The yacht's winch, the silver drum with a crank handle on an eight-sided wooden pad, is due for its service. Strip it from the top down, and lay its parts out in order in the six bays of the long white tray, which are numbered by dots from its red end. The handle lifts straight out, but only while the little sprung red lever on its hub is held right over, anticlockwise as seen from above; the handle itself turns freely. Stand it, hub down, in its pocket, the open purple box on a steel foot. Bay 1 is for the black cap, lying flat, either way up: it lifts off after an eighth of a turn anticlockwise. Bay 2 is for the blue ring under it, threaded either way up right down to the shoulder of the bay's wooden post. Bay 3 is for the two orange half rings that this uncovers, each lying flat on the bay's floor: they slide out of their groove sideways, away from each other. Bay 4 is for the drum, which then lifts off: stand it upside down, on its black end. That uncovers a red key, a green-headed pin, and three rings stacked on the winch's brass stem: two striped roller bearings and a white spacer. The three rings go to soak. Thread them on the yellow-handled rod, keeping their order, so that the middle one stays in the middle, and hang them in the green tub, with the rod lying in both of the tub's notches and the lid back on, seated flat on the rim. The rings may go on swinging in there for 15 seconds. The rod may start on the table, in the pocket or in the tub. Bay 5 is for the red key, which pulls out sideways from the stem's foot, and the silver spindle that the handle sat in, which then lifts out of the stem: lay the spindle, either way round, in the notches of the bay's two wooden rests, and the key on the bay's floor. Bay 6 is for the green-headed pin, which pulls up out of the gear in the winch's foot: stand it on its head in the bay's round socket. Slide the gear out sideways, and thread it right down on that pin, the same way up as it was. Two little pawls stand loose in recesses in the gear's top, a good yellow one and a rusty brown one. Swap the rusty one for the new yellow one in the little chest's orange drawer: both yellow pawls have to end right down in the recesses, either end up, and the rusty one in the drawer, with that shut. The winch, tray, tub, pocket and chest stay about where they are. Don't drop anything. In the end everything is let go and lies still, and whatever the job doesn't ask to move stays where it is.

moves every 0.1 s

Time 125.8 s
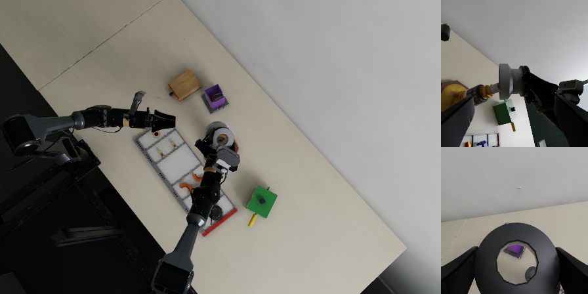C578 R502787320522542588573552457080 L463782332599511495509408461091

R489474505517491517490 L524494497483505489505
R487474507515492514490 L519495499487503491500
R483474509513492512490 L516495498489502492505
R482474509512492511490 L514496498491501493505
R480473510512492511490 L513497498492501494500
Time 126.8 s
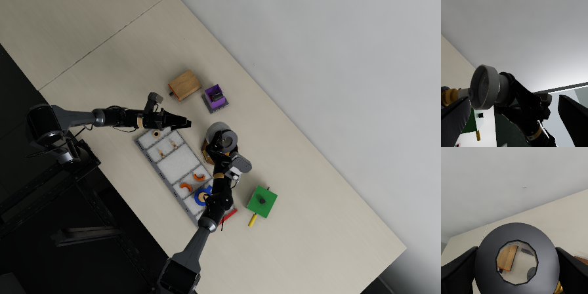C578 R505787318511535593559573466080 L474780330599494492493402484099

R475471511516492520490
R472470511518492522490
R469468512520492521490
R467467513521492522490
R464465514522492522490
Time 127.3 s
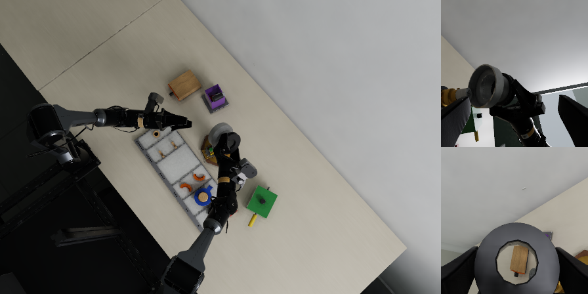C578 R508788317509528596541586471080 L474780330599493492492401485099

R463464515523493522490
R463463514525493522490
R463463514525494521490
R463461514526494519490
R463460513526494518490
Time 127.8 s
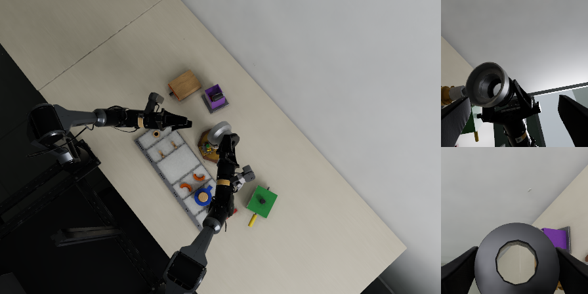C578 R508789317512515598516597484080 L474780330599493492492402484099

R464459512527495517490
R465459512527495516490
R474468508519496510490
R492481502510499505490
R501487500506501503490
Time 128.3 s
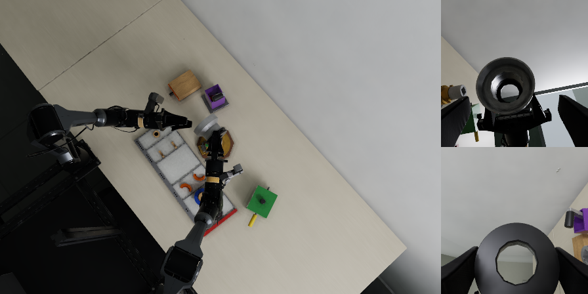C578 R497782321507495600501600505080 L474780330599493492492402484099

R500487500505500501490
R499487500505500501490
R499486501505500501490
R499487501504500500490
R499490501503499500490
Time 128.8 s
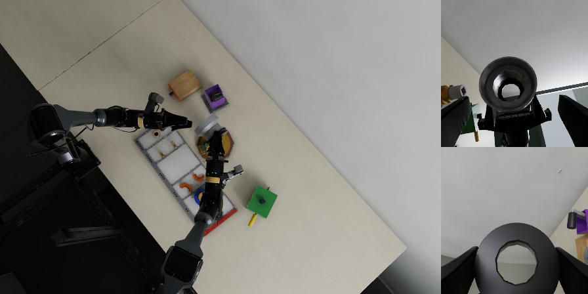C578 R498781321508493599500600507080 L474780330599493492492402484099

R499491501
R499492501
R498494501
R498497500
R499498500
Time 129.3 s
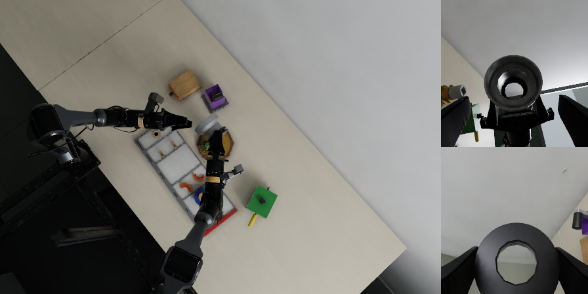C578 R498779321508491599499600509080 L474780330599493492492402484099

hold
hold
hold
hold
L511499500
L521498500
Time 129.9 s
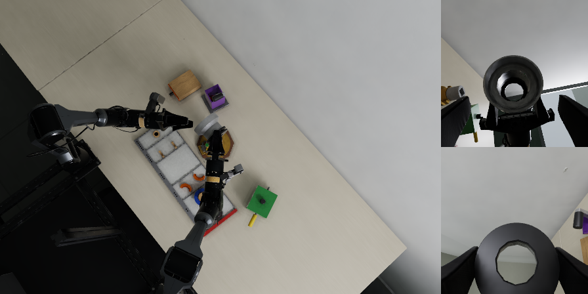C578 R498779321507491599500600509080 L476779330599492491491402484099

L518499500
L518502501500498502500
L518503501500498503500
L519503501500498503500
L512503502500499503500
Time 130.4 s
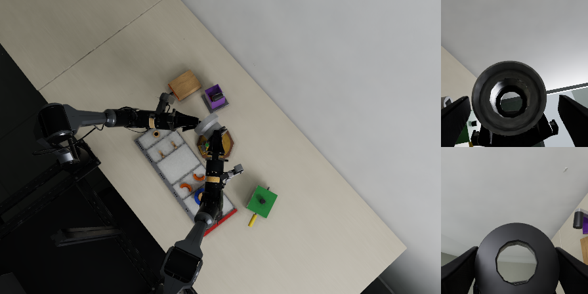C578 R498779321507491599500600509080 L484778329599492492491402484099

L510504502
L509503501
L510503500
L510503501
L509502501
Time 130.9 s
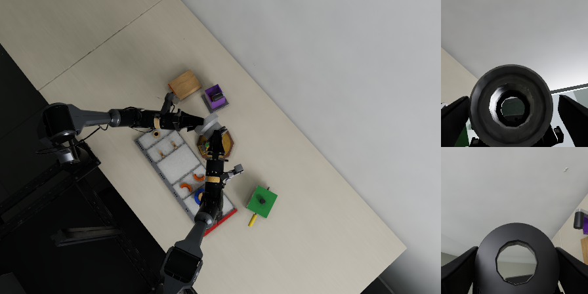C578 R498779321507490599500600510080 L488778329599493491491402484099

L509502501
L508503501
L505503501
L502503501
L501504502
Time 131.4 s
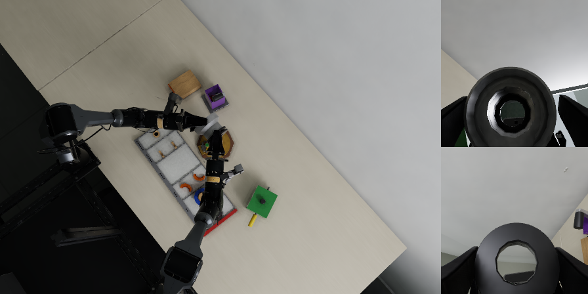C578 R498779321507490599500600510080 L490778329599493491491402484099

L500504502
L500503502
L500503502
L500502501
hold
hold
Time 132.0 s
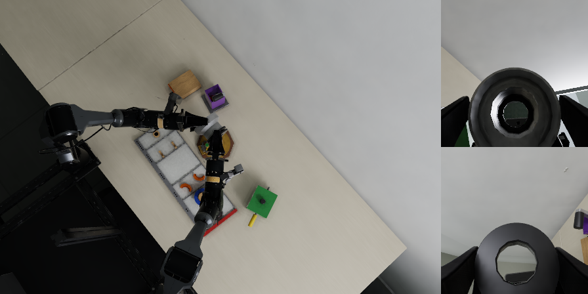C578 R498779321507490599500600510080 L490779329600494492493402484099

L500500500499500500491
L500500500500500500491
L500500500500500500482
L500500500500500500482
L500499500500500499482
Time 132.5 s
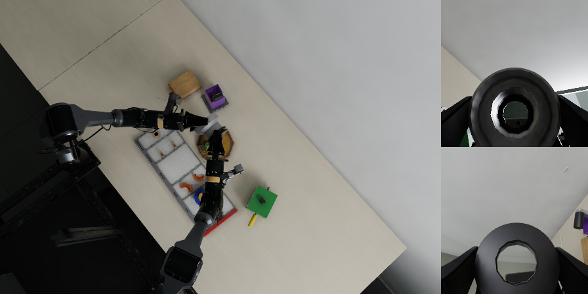C578 R498779321507490599500600510080 L490779329600494492493401484090

L500500500500500499491
L500500500500500500491
L500500500500500500491
hold
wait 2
R500501500500500500521
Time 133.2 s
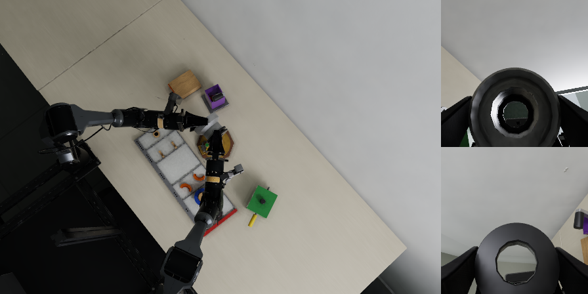C578 R498779321507490599500600510083 L490779329600495492493401484090

R500501500500500500521
R500501500500500500513
R500503500 L499495499
R500503500 L499494499
R500503500 L499495499
R499505485498500500500 L499495499
R498507470496500499500 L499495499
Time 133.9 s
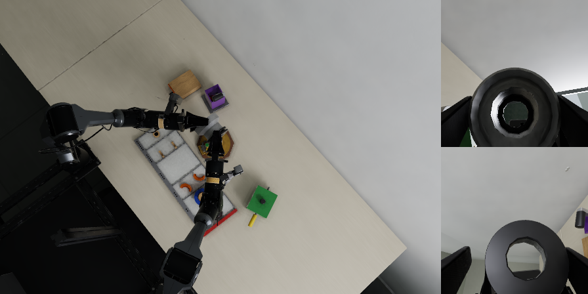C578 R497778319507490599500600510099 L490781329600496492495401485090

R498509460495500499500 L499496500
R500510456494500496500 L499496500
R501511455492500494500 L499496500
R500510467493500494500 L499497500
R501511470491500491500 L499497500
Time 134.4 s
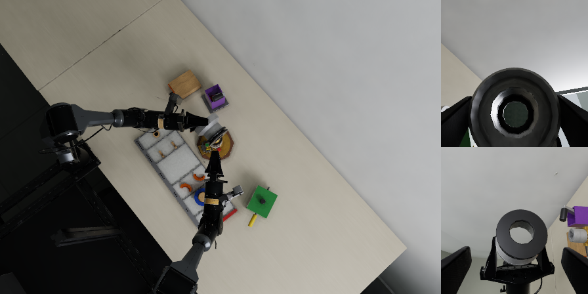C578 R497778303506496600505600504099 L490780329600495492494401485090

R502512469489500488500
R504515465485502485500 L494507496507502502490
R505518465482503483500 L489515491513504505490
R505519465481506482500 L486521486519506508490
R506519465481507482500 L484523485521507509490
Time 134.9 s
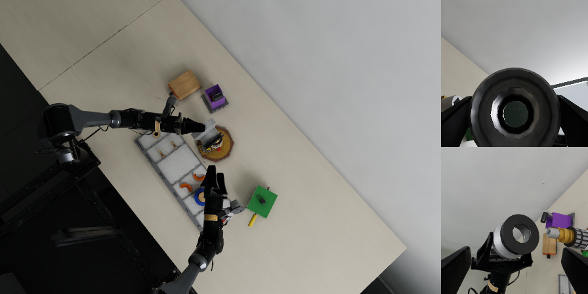C578 R497779290508509599527596489099 L487783326599501487497404472090

R507519466482509482500 L484525486523507510490
R508518467482510482500 L484526487523507510490
R508518468482511482500 L484527487523507511490
R509518468482512483500 L483527487523507511490
R508518469481512484500 L483528487523507510490
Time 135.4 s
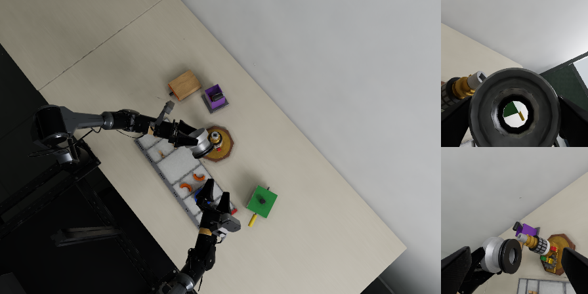C578 R499780277525524594548581467099 L479792320596518479504417444090

R507517469481512486500 L483528487523507510490
R507517469480511486500 L483528485523507510490
R508517468479511487500 L483527484522507510490
R508518467477509489500 L483527484523506510490
R508519466475508490500 L483528485523506510490
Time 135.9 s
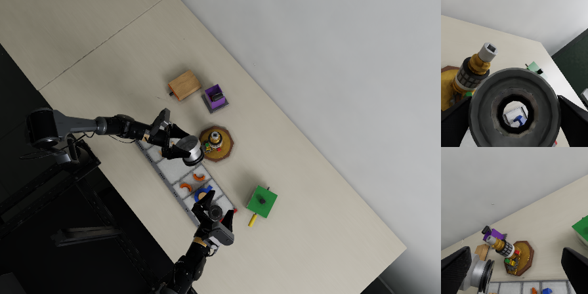C578 R501782266543537582556560443099 L472801315591536479506439421090

R506519465473504492500 L483528485523506510490
R505516465473501492500 L483528487523505510490
R504513467475499494500 L483527488523505511490
R500511477482496498500 L488519493516503508490
R499511476483495499500 L487520493516504508490
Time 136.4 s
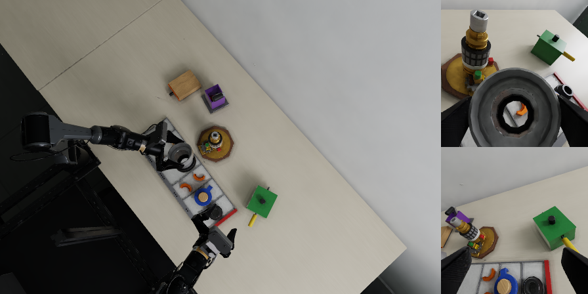C578 R503785254549555568561534429099 L466810309584551484504465407090

R499511472482493497500 L486522491517505509490
R500511467480491496500 L483525488520507512490
R499511465481489494500 L481528487520509513490
R498510466483488493500 L480529488519510513490
R496508478488491496500 L485522492513507510490
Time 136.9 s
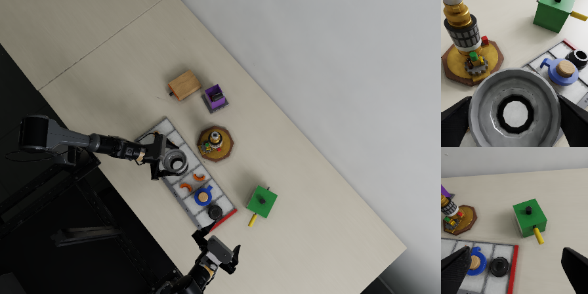C578 R504787241548564560571512431099 L460818305576564489496489401090

R496509481490492496500 L489520495509505508490
R497509481492494497500 L491520496506504507490
R497509480492494496500 L491521495506504507490
R494511486493495498500 L492521496505503507490
R493511493495496501500 L493522497504502506490
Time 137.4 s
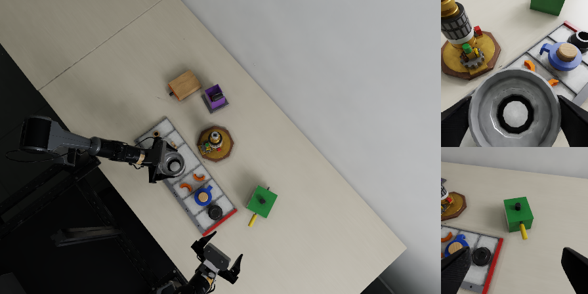C578 R505787234551564557576497435099 L458821303573568491491497400090

R494510497497498503500 L494521498503501505490
R494510498498498504500 L495521499502501504490
R494509499499498505500 L497518499502501503490
R494510499499498505500 L498517498
R493509500499499505500 L498517498
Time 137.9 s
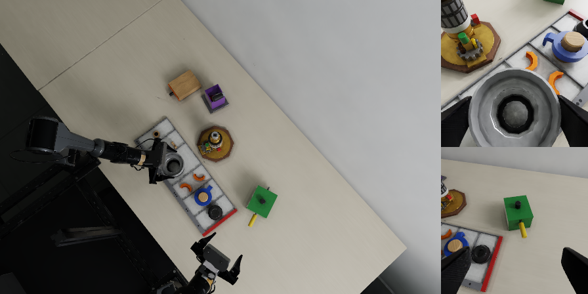C578 R504787233550565557577497436099 L457826303571570493492498400090

R495508500499499504500 L498515498
R497505500 L498512498
R498503500 L498509498
L497508498
L497508498
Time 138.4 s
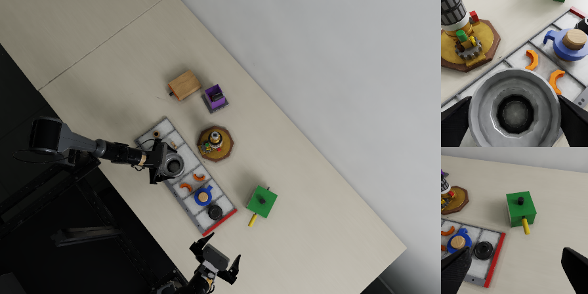C578 R503788233548566557578499437099 L457827303571570493492498400090

L497509498
L498507498
L498505499
L499502499
hold
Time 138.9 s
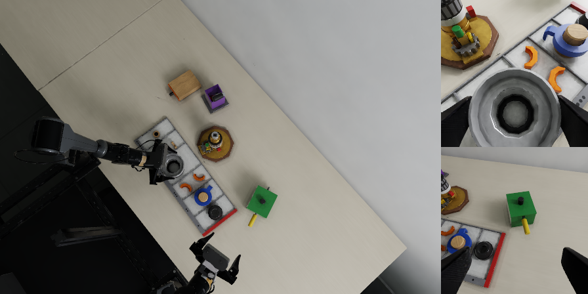C578 R503788233548566557578499437099 L456829303570571493491499400090

hold
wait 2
L499501500500499501514
L499501500500499501510
L499501500500499501507
hold
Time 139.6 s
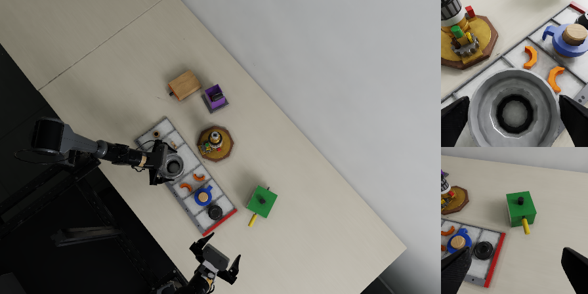C578 R503788233548566557578499437099 L456829303570571493491499400099

hold
hold
L503484507503501501492
L506468513506501501492
L512467525507501504482
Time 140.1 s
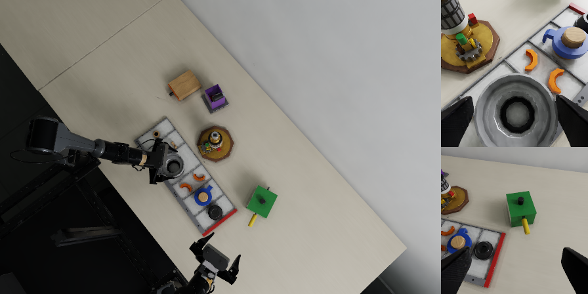C578 R503788233548566557578499437099 L458824304569572495489503401088

L516475535507500507482
L516485537506500508482
L515496537505504511482
L515507537502507513482
L513512531500507512484
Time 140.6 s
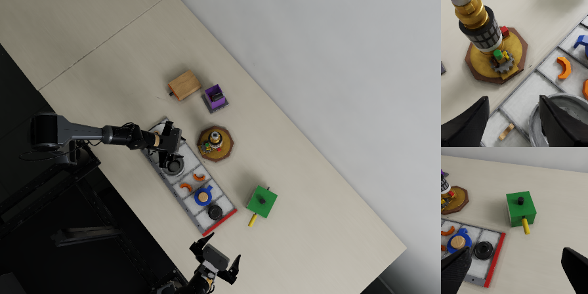C578 R503788233548566557578499437099 L466820319560580498485509401053

L512518527499508510482
L512524527498508509486
L512526526497509509494
L508520520497507507500
L507516516497506504491
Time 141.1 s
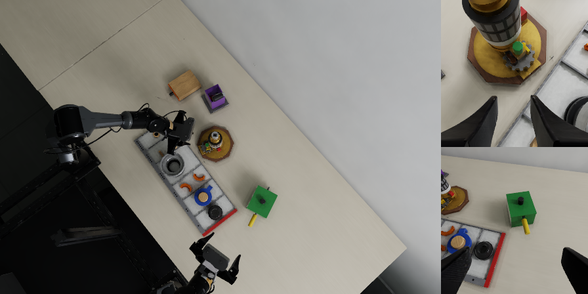C578 R503788233548566557578499437099 L471829329550586491474505404034

L506515514497505502491
L506514512497505502494
L504512511497504501500
L503509509497503501500
L502507507498503501500
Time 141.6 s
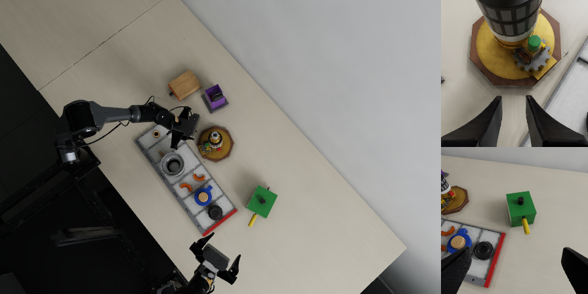C578 R503788233548566557577499437099 L474834334548587486468503405026

L502506506498503501500
L502506505498503501500
L502506506497502501500
L502505506497502501500
L501503504
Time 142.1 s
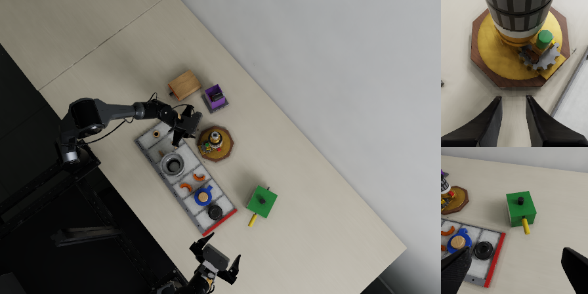C578 R503788233548566557577499437099 L475837336547587484465501406026

L500501502
hold
hold
hold
hold
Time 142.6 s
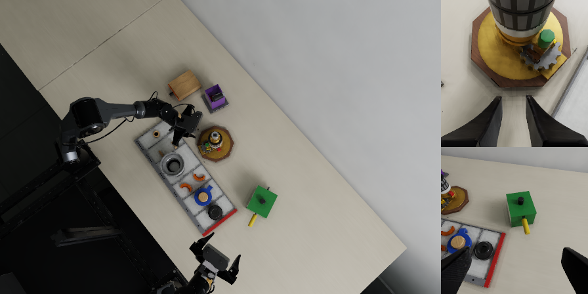C578 R503788233548566557577499437099 L475837336547587482465500407026

hold
hold
hold
hold
L502510499
L504517498
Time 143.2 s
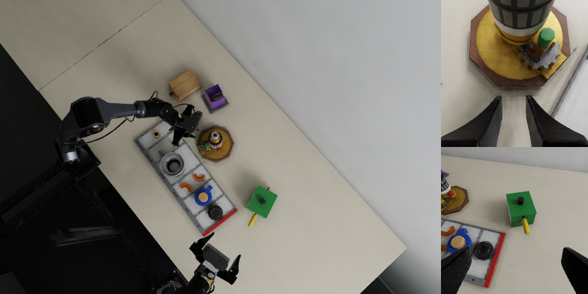C578 R503788233548566557577499437099 L475838336546587481464498407026

L505518498
L509513498
L512507498
L511503498
L510501496
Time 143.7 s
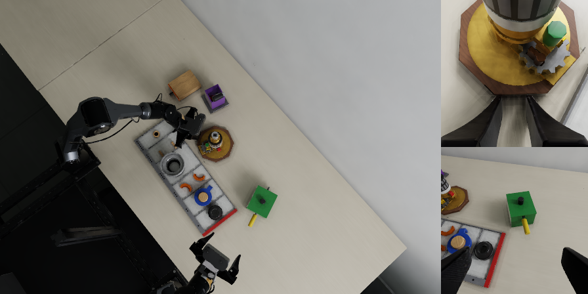C578 R503788233548566557577499437099 L477843335545587480464497407026

L509500495
L510499494
L512498492
L514498490
L516497488
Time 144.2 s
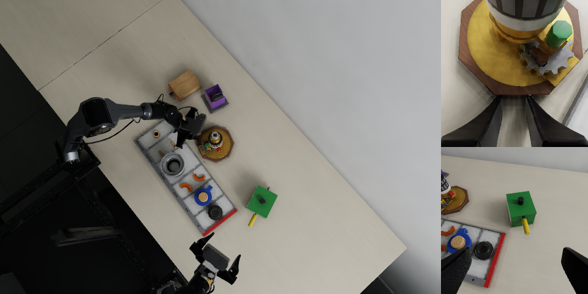C578 R503788233548566557577499437099 L477844335544588481465497406026

L515497488
L514497488
L514497488
L513497488
L513497488
L513497488
L513497488
L513497489
L513497488
L513497488
L513497489
L513497488
L513497488
L514496488
L514495488
L515494487
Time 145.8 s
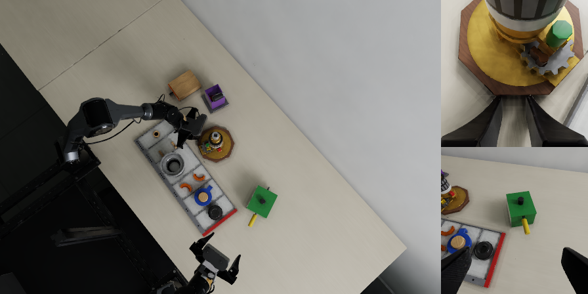C578 R503788233548566557577499437099 L478844335544588481465498406026

L516494487
L516494486
L517493486500500497500
L517493485500500497500
L517494485500500497500
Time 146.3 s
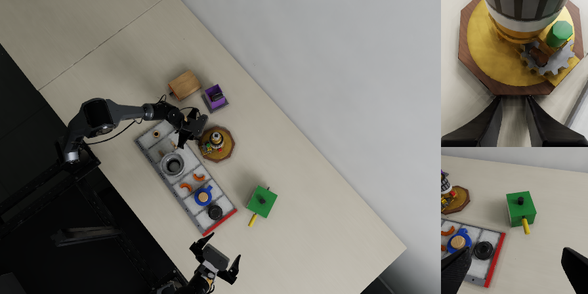C578 R503788233548566557577499437099 L478844335543588482465498406026

L517494485500500497500
L517493485500500496500
L516494485500500496500
L516494486500500496500
L516493486500500496500
L516494486501501496500
L516494486501500496500
L516493486500500496500
L516493486500500496500
L516494486500500496500
L516494486500500496500
L516494486501500496500
L516494486501501496500
L516493486500500496500
L516493486500500496500
L500500500500500500500
hold
L502499498
L502499499
L504498497
L505496495
L507495492
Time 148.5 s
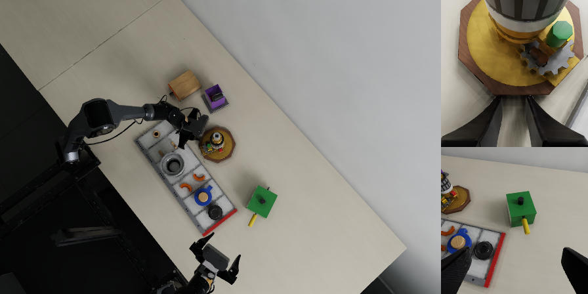C578 R503788233548566557577499437099 L479844334543588481465497406026

L509495490
L509495490
L510495488
L512494485
L512495485
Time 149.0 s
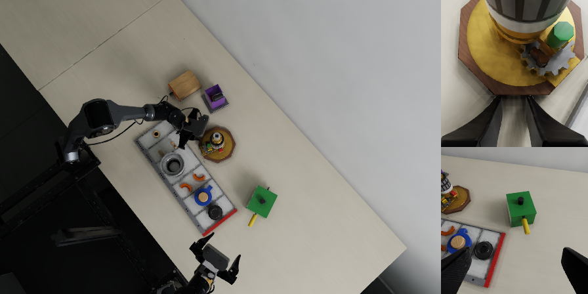C578 R503788233548566557577499437099 L479844334542589482466497406026

L512495483
L513495482
L514495481
L514495480
L515495480
